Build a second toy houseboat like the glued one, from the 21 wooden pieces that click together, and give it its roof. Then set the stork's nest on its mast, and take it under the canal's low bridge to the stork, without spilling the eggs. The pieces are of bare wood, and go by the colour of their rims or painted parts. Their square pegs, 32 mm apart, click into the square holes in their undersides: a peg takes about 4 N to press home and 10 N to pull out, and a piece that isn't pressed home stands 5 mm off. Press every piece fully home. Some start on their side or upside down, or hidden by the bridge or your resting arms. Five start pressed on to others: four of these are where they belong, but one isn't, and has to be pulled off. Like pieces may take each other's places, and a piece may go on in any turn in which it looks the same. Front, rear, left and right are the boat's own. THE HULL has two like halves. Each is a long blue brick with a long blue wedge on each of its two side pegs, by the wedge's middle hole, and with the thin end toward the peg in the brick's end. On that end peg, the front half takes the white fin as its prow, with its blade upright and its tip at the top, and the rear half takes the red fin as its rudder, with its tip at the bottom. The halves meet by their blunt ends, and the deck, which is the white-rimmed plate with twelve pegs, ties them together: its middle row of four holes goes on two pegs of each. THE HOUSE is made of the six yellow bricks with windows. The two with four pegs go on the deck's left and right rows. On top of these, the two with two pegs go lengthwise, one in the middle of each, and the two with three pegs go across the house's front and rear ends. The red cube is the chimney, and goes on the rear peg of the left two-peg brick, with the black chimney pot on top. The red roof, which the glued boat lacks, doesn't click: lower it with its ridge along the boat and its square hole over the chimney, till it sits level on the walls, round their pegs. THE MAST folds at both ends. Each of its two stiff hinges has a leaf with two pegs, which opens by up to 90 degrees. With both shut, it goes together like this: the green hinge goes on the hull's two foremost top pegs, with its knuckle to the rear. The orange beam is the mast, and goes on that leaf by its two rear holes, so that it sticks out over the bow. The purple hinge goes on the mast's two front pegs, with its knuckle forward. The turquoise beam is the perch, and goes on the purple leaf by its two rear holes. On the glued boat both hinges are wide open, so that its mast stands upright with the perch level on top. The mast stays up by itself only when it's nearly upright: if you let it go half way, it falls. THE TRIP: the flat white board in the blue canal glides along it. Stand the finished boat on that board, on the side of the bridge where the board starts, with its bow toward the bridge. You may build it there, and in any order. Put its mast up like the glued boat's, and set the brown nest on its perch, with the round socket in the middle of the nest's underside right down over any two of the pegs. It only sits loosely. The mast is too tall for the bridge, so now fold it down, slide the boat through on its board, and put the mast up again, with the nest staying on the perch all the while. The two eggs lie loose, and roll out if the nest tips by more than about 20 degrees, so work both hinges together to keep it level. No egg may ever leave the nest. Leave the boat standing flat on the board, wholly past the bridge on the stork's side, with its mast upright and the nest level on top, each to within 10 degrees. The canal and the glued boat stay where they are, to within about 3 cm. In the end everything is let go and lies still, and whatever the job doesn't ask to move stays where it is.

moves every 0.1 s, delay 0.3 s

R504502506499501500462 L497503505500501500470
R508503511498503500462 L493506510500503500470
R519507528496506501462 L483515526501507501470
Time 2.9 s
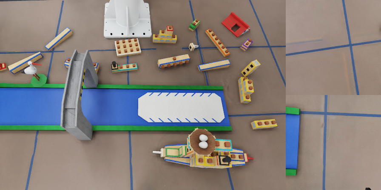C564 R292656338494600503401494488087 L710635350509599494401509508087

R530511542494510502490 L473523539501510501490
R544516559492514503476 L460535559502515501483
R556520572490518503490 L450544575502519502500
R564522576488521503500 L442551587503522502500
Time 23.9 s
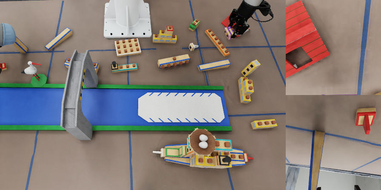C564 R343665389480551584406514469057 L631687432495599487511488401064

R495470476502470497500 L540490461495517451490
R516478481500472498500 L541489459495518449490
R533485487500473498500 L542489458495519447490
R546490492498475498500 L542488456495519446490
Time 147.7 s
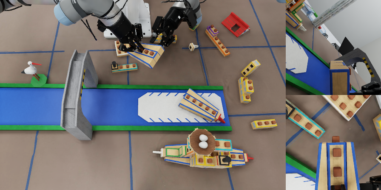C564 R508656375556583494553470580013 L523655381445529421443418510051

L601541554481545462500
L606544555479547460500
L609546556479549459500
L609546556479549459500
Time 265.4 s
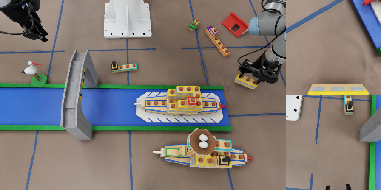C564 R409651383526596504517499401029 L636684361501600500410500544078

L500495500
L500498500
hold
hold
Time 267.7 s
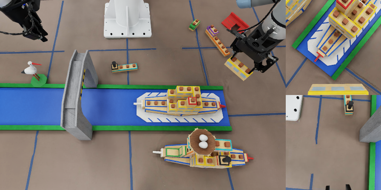C564 R409651383526596504517499401029 L596640347501600500439501580078

L382506465501538500490
L398524470501532500490
L412541474501528500490
L436555481500521500490
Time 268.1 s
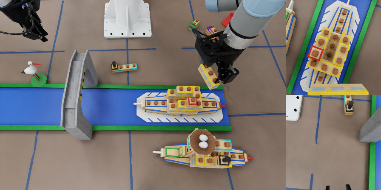C564 R409651383526596504517499401029 L563640336501600500473501596078

L457565486500516500490
L476559492500510500490
L489550495500506500490
L495534498500503500490
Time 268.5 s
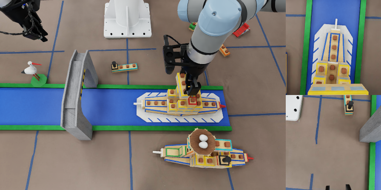C564 R409651383526596504517499401029 L545648330501600500493500600078

L498521499
L500512500
L500506501
L500504501
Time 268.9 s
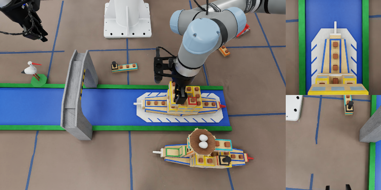C564 R409651383526596504517499401029 L541660328501600500499500600078

L500502501
hold
hold
hold
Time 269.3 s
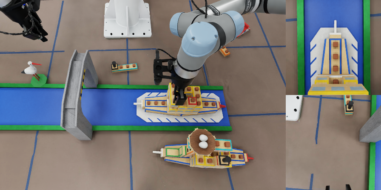C564 R409651383526596504517499401029 L541662328501600500500500600078

L501503500
L502506500
L502509499
L503511499
L502511499
L501510500
L501507500
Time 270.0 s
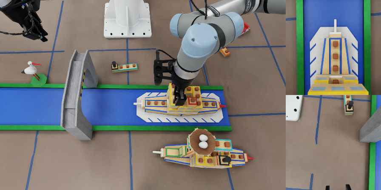C564 R409651383526596504517499401029 L541663328501600500500500600078

L500506500
L500503500
L500502500
hold
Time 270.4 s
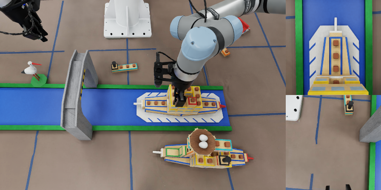C564 R409651383526596504517499401029 L542665328501600500500500600078

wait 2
L500502500
L500504500
L500506500
L501507501
L501507501
L502508501
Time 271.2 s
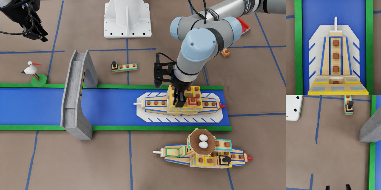C564 R409651383526596504517499401029 L542666328501600500500500600078

L501507501
L501506501
L501504501
L502504501
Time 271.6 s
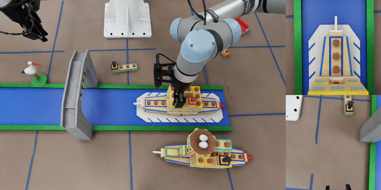C564 R409651383526596504517499401029 L542668328501600500500500600078

L503504501
L503504501
L503504501
L503504501
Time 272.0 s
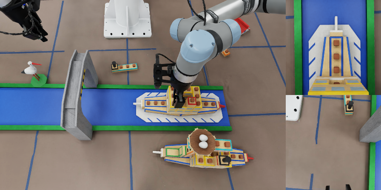C564 R409651383526596504517499401029 L541668328501600499500501600078

L503504501
L503504502
L503504502
L503504502
L503503502
L503503502
L503503501
R505501505500500500528 L503503501500500499514
R510503510500500500528 L503503501500500499510
R527506524500500500528 L503503501500500499510
R542508536500500499527 L503503501500500499510
R570509541500500499514 L503497501500500499509
R592510542 L500488500
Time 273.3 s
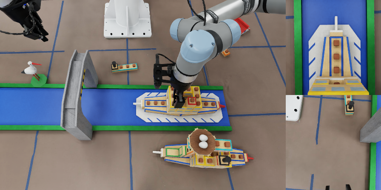C564 R409652384526597504517499401036 L541668328501600499500501600078

R611509527 L497472504500500502500
R624508511 L494458507500499503500
R625514486 L482454521499498511500
R623520465 L471455535499497517500
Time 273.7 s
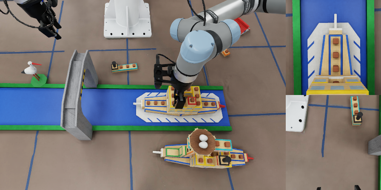C564 R424654393526596504517499401057 L542668328502600500500500600087

R606524451 L460464550498496524500
R590527442 L452471562498495529500
R567523448 L444480572498494533500
R548519456 L440486579498494536500
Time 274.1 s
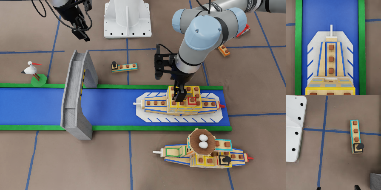C564 R453658392527596504517499401057 L539659332495600499498501600087

R530512470 L438498582498494537500
R518507482 L438507583498494538500
R510503490 L442529578498494536500
R505502495 L446547573499494534500
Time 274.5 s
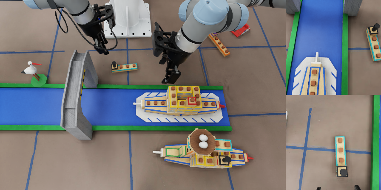C564 R471664380526596504517499401057 L526654348469595495493503600087

R502501497 L454569563499495529500
L461585555500496526500
L469586546500497521500
L475583538500497517500
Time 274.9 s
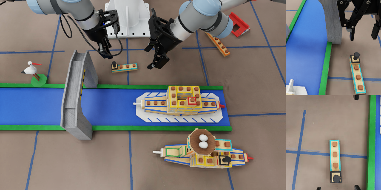C564 R474665377526596504516499401057 L511660366443582491488503599087

L482566529500498513500
L486550521500498509500
L491532514500499506500
L494518508500499504500
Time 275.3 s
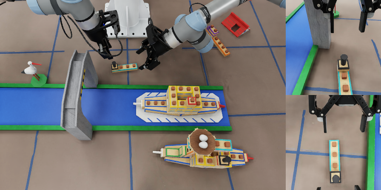C564 R474665376526596504517499401057 L502683378428569488484501599087

L496509504
L498504502
L498501501
hold
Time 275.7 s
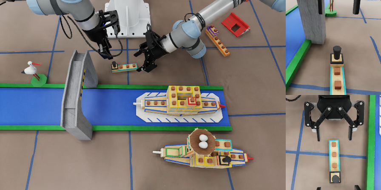C564 R474665376527596504517499401057 L500690381426566487483500599087

hold
hold
hold
R500506501 L499499499500500500470
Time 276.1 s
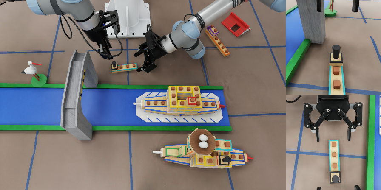C564 R474665376527596504517499401057 L500691382425565487483500599087

R501512501 L499499499500500500470
R501531501 L494500498500500500470
R501549501 L488500498
R502561501 L475502496500500500484
R502568501 L463504494
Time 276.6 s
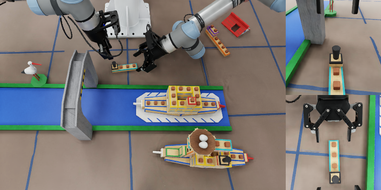C564 R475666376527596504517499401057 L500691382425565487483500599080

R504563501 L460510494
R505557501 L460515494
R505545501 L467515495
R505534501 L475515496
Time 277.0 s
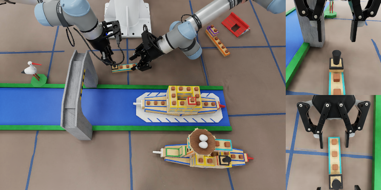C564 R475679376527596504517499401057 L495691381425565487483500599057

R504522501 L484510497
R503513501 L490507498
R502507501 L495504499
R501504501 L498502500
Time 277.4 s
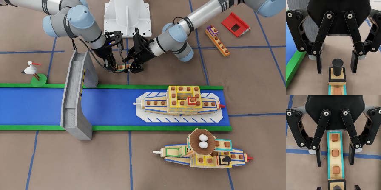C564 R476690376527596504517499401057 L486695379425565487483500599057

R501502501
hold
hold
hold
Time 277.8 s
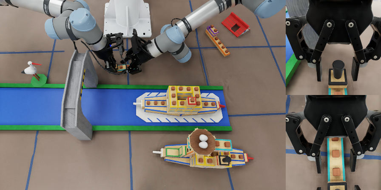C564 R477692377527596504517499401057 L485696379425565487483500599057

R500500501500500500460 L500500500500500500460
R500500501500500500460 L500500500500500500460
R500500500500500500460 L500500500500500500460
hold
R500500500500500500460 L500500500500500500460
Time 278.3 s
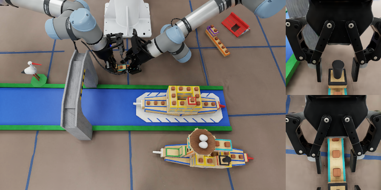C564 R477693377527596504517499401057 L485696379425565487483500599057

R500500500500500500469 L500500500500500500468
R500500500500500500469 L500500500500500500468
R500500500500500500469 L500500500500500500468
hold
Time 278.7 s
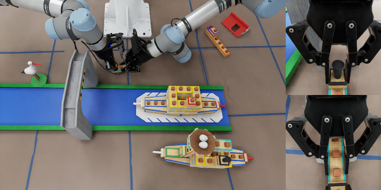C564 R477693377527596504517499401031 L485696379425565487483500599031

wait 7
L501502500
L503504500
L504507501
L505509501
L505509501
L505509501
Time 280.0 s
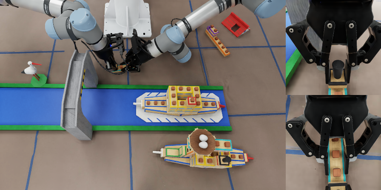C564 R477693377527596504517499401031 L485696379425564487483500599031

L505509501
R500499500 L505508501
R500498500 L505508501
R500496500 L505508501
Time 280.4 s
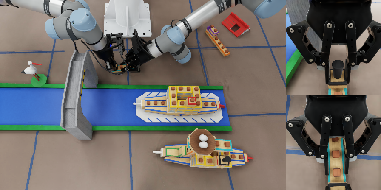C564 R477693377527596504517499401031 L485696379424563487483500599031

R500494500 L505508501
R500492500 L505508501
R500490500 L505508501
R500489500 L505508501
R500483500 L504506501
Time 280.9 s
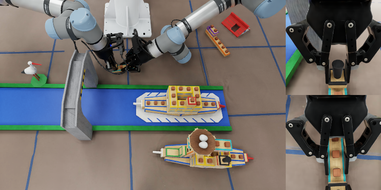C564 R477692377526596504517499401031 L484696379424563487483500599031

R500478500 L502504500
R500475500 L501501500
R499474499 L500499499
R499480499
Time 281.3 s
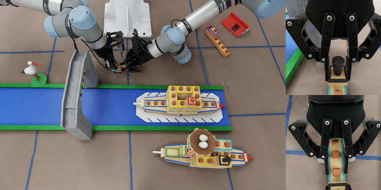C564 R477690377526596504516499401031 L484696379424563487483500599031

R499486499
R499491499
R500495499
R500497499
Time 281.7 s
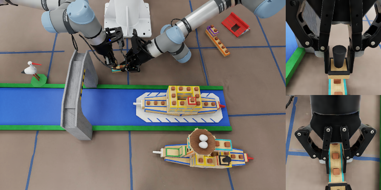C564 R477684377526596504516499401031 L484696379425564487483500599031

hold
hold
hold
hold
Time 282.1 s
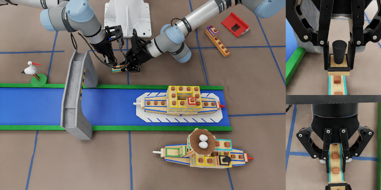C564 R477683377526596504517499401031 L484696379425565487483500599031

hold
L499500501500500500526
L499500501500500500526
L499500501500500500526
L499500501500500500526
L500500501500500500521
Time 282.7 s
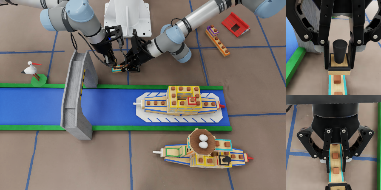C564 R477683377527596504517499401031 L485696379425565487483500599031

L500501501500500500506
R505498497 L505496502
R510495493 L510492502
R526487481500502500490 L524481507500500499500
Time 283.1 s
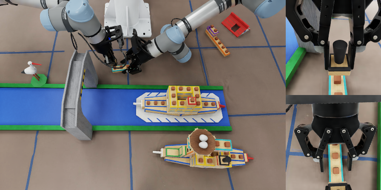C564 R477683377527596504517499401031 L485696379425565487483500599057

R540480470 L537472510501499498500
R560470455500504500490 L551468522503496494500
R575461444500505500490 L560466533505493491500
R588455435500506500490 L573466548507488486500
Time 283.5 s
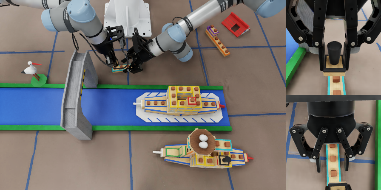C564 R480681375527596504516499401031 L487694380425565487483500598057

R595450429500506500490 L583466562510485482500
R600448426500506500490 L593471572511483479500
R601446425500506500490 L600475578512481477500
R602445424499506500490 L605482582513480476500
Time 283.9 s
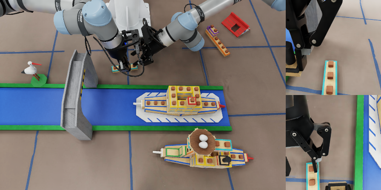C564 R496674363527596503513499401031 L500686387430570485477498597057

R603445424499506500490 L607488584513479476500
R602445425499507500490 L608493585513479476500
R602445425500507500490 L609496585513479475500
R592457433500506499490 L609498585513479475500
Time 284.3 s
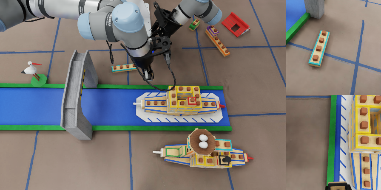C564 R521662345527596501508499400031 L523680406447583484462493592057

R582470440500505499490 L609500585513480475500
R559489457500504499490 L608502584513480475500
R538504472 L607504584513480476500
R521508484 L598505576511482478500
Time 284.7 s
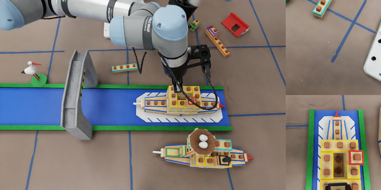C564 R545650328527596499502499400031 L549680427467594487444492583057

R511507492 L589506569510483480500
R505504496 L569505553508487484500
R503502499 L552504540506490488500
L534503525504494492500
